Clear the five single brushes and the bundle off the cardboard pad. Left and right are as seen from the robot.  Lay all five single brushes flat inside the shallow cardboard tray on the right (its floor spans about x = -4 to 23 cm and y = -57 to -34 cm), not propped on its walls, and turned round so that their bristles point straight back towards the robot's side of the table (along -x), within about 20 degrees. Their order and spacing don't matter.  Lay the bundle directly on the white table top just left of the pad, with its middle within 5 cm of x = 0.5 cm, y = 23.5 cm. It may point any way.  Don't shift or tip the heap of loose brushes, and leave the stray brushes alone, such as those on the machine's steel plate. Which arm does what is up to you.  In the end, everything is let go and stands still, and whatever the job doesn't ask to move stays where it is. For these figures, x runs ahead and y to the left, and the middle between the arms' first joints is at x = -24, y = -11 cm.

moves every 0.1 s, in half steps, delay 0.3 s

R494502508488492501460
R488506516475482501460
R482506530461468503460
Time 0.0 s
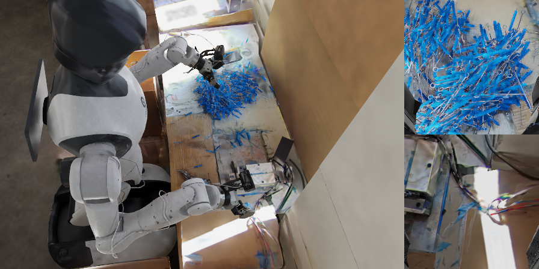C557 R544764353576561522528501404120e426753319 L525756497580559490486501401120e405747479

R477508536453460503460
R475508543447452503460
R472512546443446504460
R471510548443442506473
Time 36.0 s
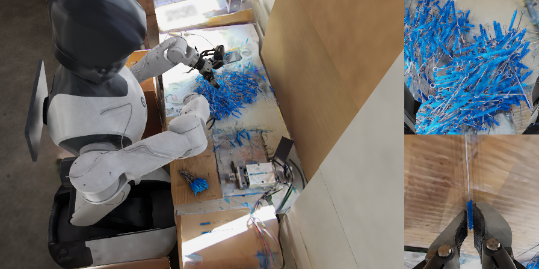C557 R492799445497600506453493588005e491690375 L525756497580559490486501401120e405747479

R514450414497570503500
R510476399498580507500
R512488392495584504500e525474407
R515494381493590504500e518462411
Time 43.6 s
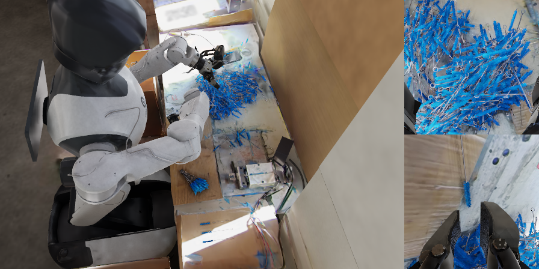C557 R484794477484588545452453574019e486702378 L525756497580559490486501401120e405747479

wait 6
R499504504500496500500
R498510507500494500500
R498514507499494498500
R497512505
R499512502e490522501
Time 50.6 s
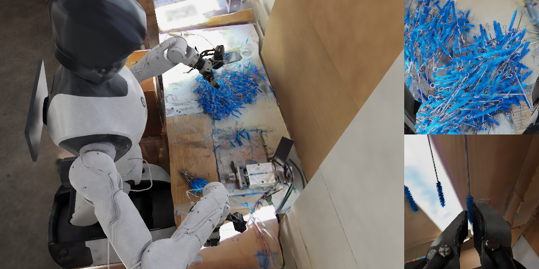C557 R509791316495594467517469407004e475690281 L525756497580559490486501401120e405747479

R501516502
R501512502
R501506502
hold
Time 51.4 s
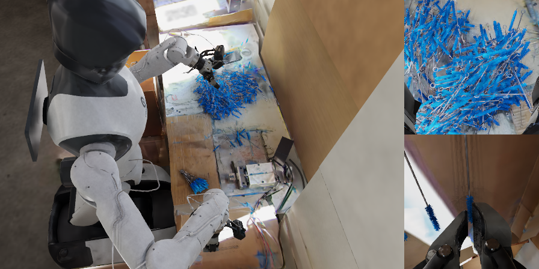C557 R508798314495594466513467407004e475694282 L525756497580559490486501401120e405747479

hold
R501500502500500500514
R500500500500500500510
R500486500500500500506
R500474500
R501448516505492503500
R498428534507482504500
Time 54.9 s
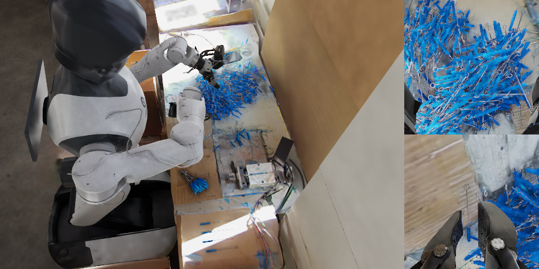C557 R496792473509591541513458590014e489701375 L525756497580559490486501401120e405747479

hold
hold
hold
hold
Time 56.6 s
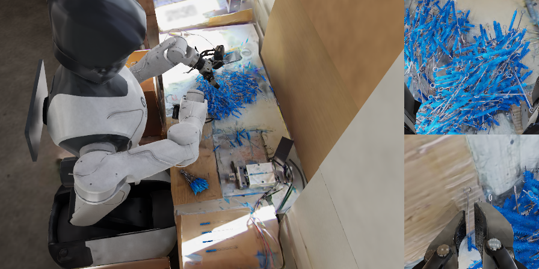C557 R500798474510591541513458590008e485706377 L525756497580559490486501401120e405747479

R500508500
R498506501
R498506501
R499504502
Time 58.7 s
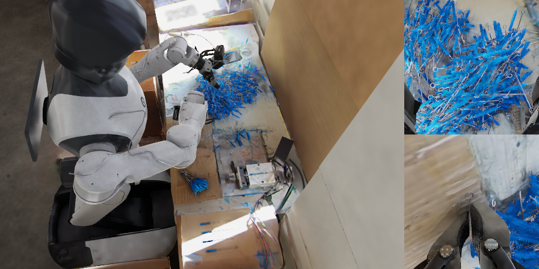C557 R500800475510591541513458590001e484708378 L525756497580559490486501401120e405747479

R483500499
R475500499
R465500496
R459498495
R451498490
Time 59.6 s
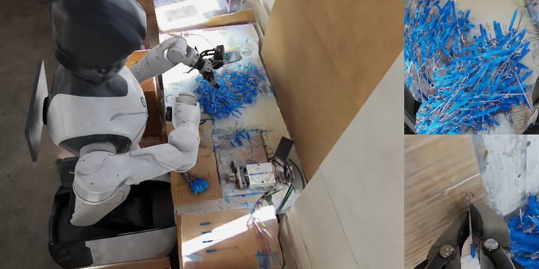C557 R490800473511591541513458590001e485710375 L525756497580559490486501401120e405747479

R468496484
R480498489
R485498492
R495498497
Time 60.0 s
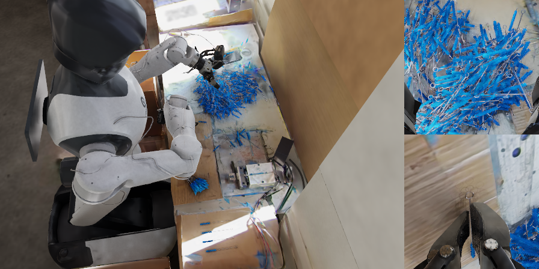C557 R482800469511591541513458590001e486714370 L525756497580559490486501401120e405747479

hold
hold
hold
R499488498
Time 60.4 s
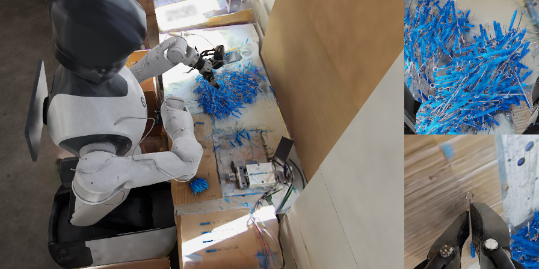C557 R479800468511591541513458590001e487714369 L525756497580559490486501401120e405747479

R501478496
R505456488500502500500
R506440479499504502500
R514436450498518509500
R523440422496532514500
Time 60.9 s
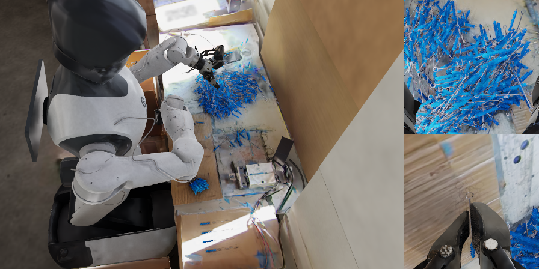C557 R479797467510591541514458590001e488714367 L525756497580559490486501401120e405747479

R531462395493546519500e533488413
R534480383492556521500e524494405
R539494372487560520500
R535496373490560522500
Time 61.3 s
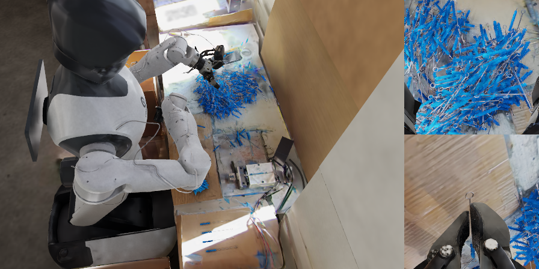C557 R482786454509593536532463587001e493712356 L525756497580559490486501401120e405747479

R533498373489562520500
R535500371489564518500
R533498373488562516500
R533498373487562512500
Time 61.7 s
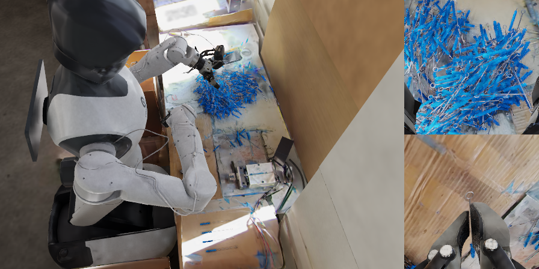C557 R489785429508597525571477566001e496712337 L525756497580559490486501401120e405747479

R533498373488564510500
R533500371488564510500e482468411
R535500371488564508500e480460418
R539498372487564504500
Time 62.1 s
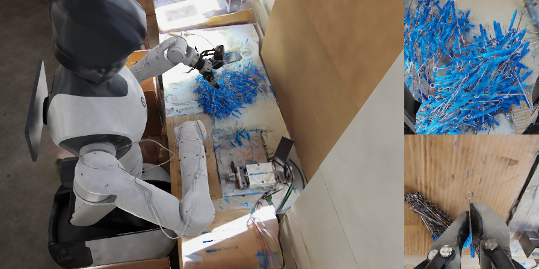C557 R496785403507599513595490528001e493711318 L525756497580559490486501401120e405747479

R537498370486564502500
R535498371485564500500
R535498373485566500500e465464437
R535498373485566498500e465462444
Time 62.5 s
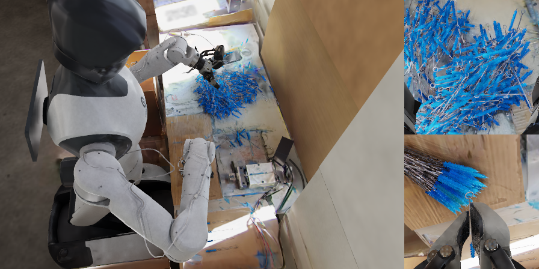C557 R503785377505600501598495482001e488705301 L525756497580559490486501401120e405747479

R540496369484564494500
R536498368485564492500
R536498368485566490500
R537498370485566490500
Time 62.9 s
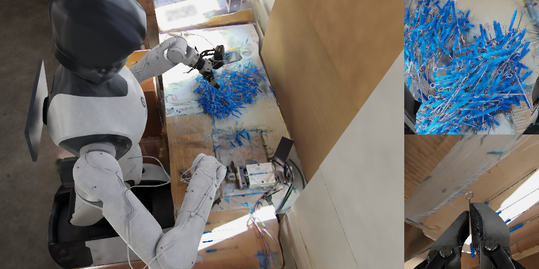C557 R510785352503599489580491440001e481700289 L525756497580559490486501401120e405747479

R536504377486562488500
R534510382486558488500e475484478
R524530405489544491500e489492491
R520546427491534490500
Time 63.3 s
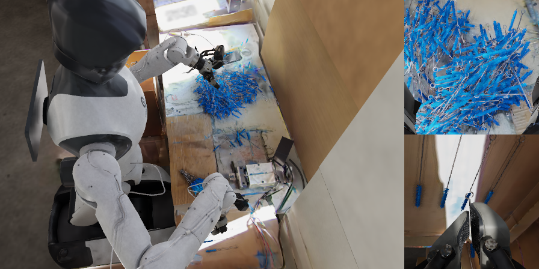C557 R516785326502597477544478413001e473697281 L525756497580559490486501401120e405747479

R509548460494518495500
R501546481496508501500
R499534498
R498526501
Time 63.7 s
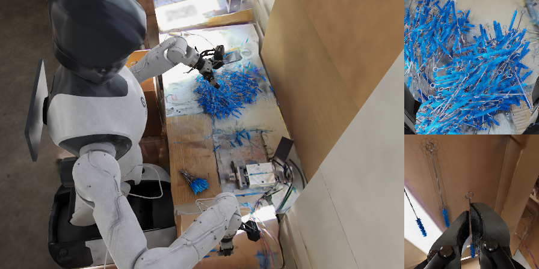C557 R521791309502595470515470406001e470697279 L525756497580559490486501401120e405747479

R498518501
R500512500
R501506502
R501502502
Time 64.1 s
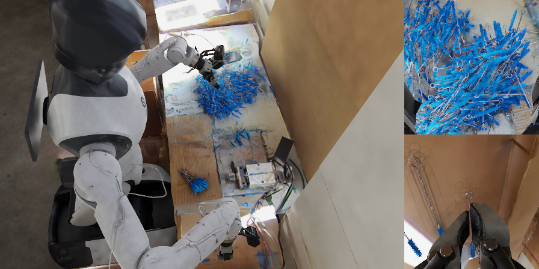C557 R521797307501595469513469406001e471699280 L525756497580559490486501401120e405747479

hold
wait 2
R501500502500498500519 L497502484501502504460
R501500502500500500519 L493502471504502507460
R501492502500500500513 L488502439508504512472
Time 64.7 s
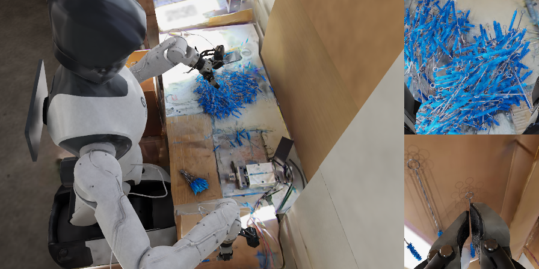C557 R521798307500595469513469406001e472700281 L525756497580559490486501401120e405747479

R501484502 L483502415510506518491
R501462502501500498500 L480504383511512522500
R500448500503500497500 L478502369512512526500e530496516
R493432506514498490500 L475504359512514528500e545494524
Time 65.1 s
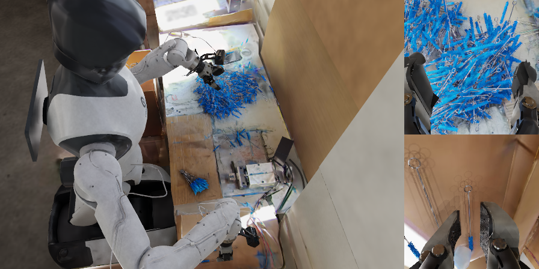C557 R521798307500595469513469406019e471699280 L523757489575566492485504401081e406747479

R487424512523496481500 L472504364514516527500
R477430515531496476500 L472508362512516526500
R474440516532496476500 L464518377519518530500e672338672
R474454512529496479500 L460526378520518532500e699330593
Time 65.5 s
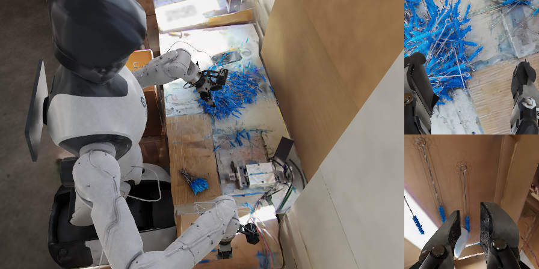C557 R520787308505597475513475404019e465695276 L517759464560580492478507403081e414745483

R476464509524498482500 L458528379520516532500e707338524
R483476507517500489500 L455532378522516533500e694362465
R488484503510500493500 L457534375522516531500e674394417
R494492502505498496500 L462532378518518526500
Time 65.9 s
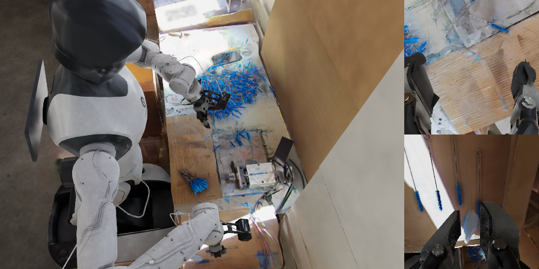C557 R516777312521598497513494401019e446689267 L510762438543590490466506406081e440724505

R498496501 L465532383511516524500
L459538383508514527500
L460540385507512525500e549496377
L467548403506510521500
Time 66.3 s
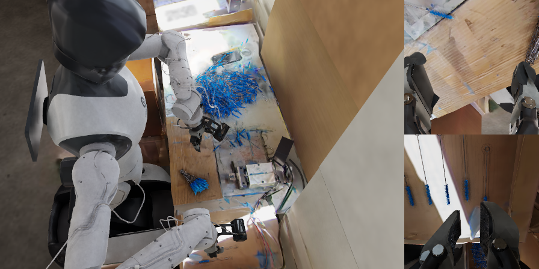C557 R513774313525597504514500401019e439687266 L501769413521598496455507411081e469707492

L475554422505510517500
L481558451501506512500
L488558472500502506500e500510465
L493546492e503494482
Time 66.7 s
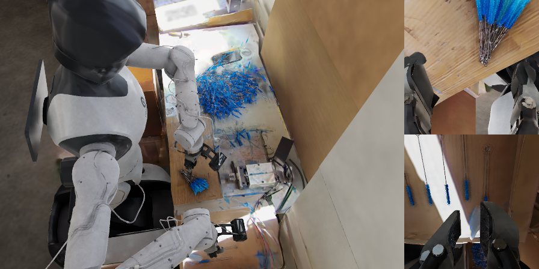C557 R513774313525597504514500401019e439687266 L493777391504600500447502415081e478708470

L502530501
L503514503
L500506500
hold
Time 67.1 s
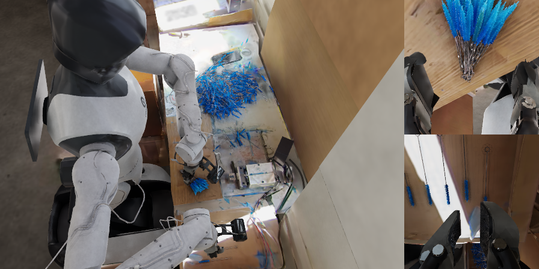C557 R514774313525597504514500401019e439687266 L491787386500600500445500416081e478710463

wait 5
L498506499
L498510499
L498512499
L498512501e507486494
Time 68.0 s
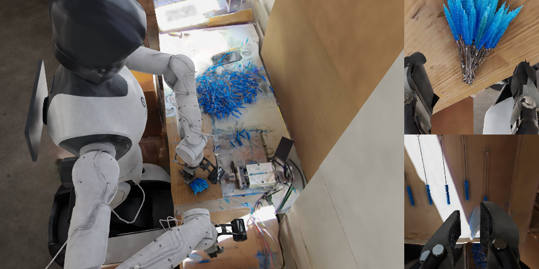C557 R514774313525597504514500401019e439687266 L491788386500600500445500416081e478710463

L498514499e508484493
L503510503
L501510502
L498512501
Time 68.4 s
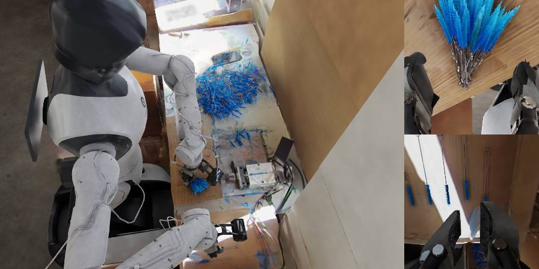C557 R514774313525597504514500401019e439687266 L490791386499600499445499417081e478710462

L498512499501502502500
L498512499e504494493
L500514500e504492493
L503510503
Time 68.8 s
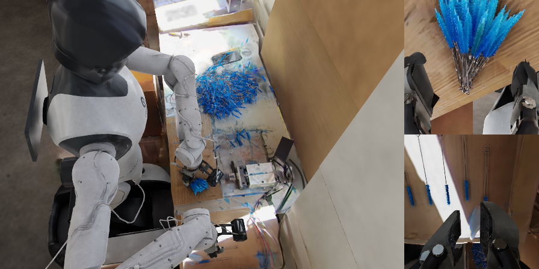C557 R514774313525597504514500401019e439687266 L490793386500600500445500417081e478710461

L502510501
L500512500
L500512500
L500512500
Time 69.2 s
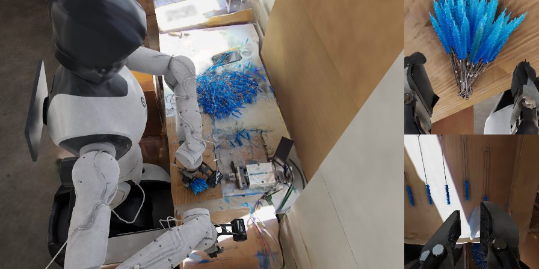C557 R514774313525597504514500401019e439687266 L490796386499600500444500417081e478710460

L500514500
L500512500
L500506500
hold
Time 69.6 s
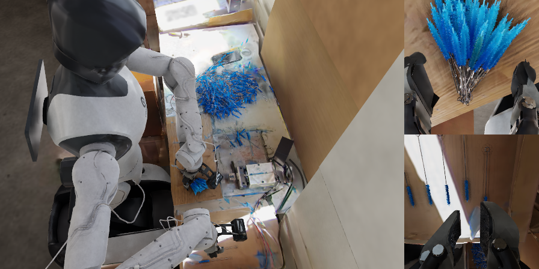C557 R514774313525597504514500401019e439687266 L490798385499600500444500417081e478711460

hold
hold
L500500500501500498460
L500500500501500498460
L498500501500500500460
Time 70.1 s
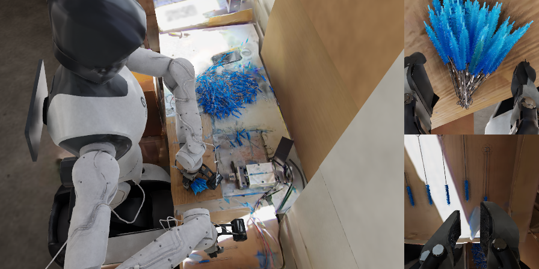C557 R514774313525597504514500401019e439687266 L490799385499600500444500417081e477711460

L500498500500500500460
L500498500500500500462
L500498500500500500468
L500498500500500500470
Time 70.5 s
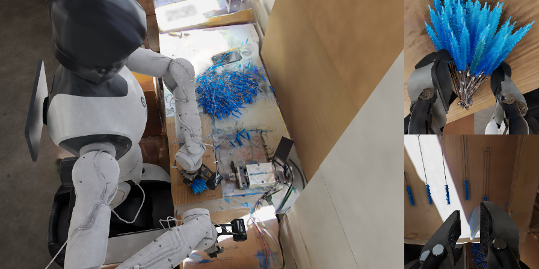C557 R514774313525597504514500401019e439687266 L490799385500600501444500417035e477711459

L500498500500500500470
L500498500500500500470
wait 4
L500488500
L500476500
L500452515498506501490
L499436532498512501490
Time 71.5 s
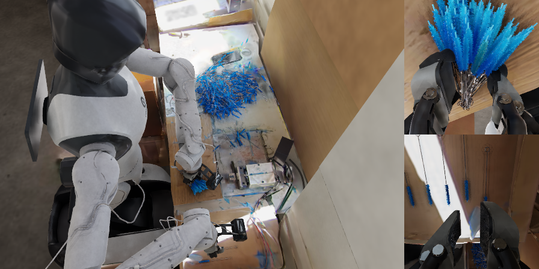C557 R514774313525597504514500401019e439687266 L489799386500600501444501417030e478711460

L492446571499528498490
L485466603499542498490
L479486627502548499490
L478494630502548499490
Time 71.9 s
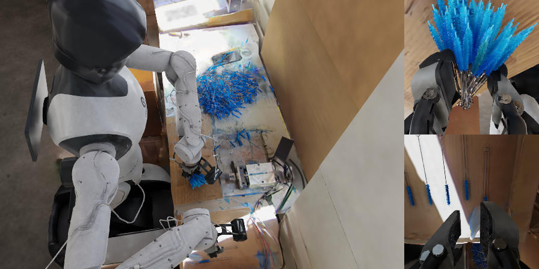C557 R514774313525597504514500401019e439687266 L488790390499600500438500421030e479705467

L477500628500548500490
L475500628500548500490
L476500630500548500490
L475498628500548500490
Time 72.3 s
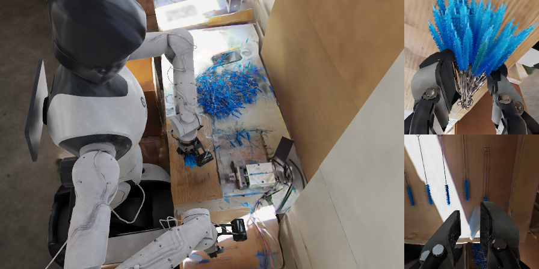C557 R514774313525597504514500401019e439687266 L484787414500600500415500447030e476696487

L476498630502548499490
L474498629502548499490
L474500629501546502490
L474500629501544502490e380482573
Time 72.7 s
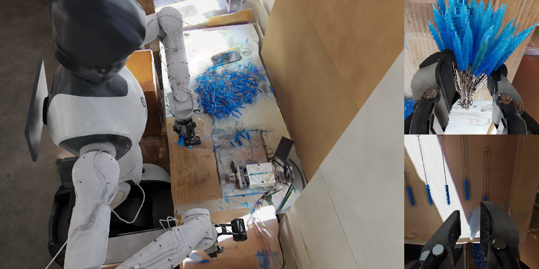C557 R514774313525597504514500401019e439687266 L480787440500600500402500481030e463687508

L474500629501544502490e369492564
L470500626501544502490
L471506615501540502490
L476510607501536502490
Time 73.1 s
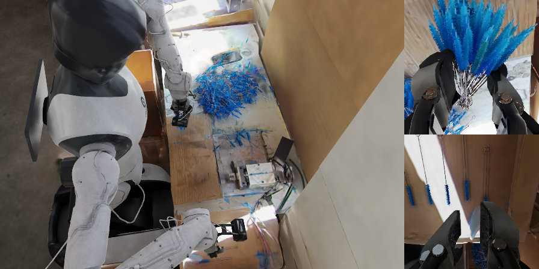C557 R514774313525597504514500401019e439687266 L476786465501600500402501517030e443680522

L480526587501528502490
L481538570501520502490
L485542542501512502490
L488540524
